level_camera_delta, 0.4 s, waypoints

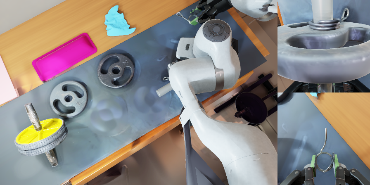R 218 938 556, -61 80 -3, 6 8 100, 38. L 219 939 333, 7 100 4, -52 0 86, 28. Camera 1005, 0 97 26, 100 0 0

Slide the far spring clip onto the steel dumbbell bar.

R566442482444522500462 L497500501501499500472
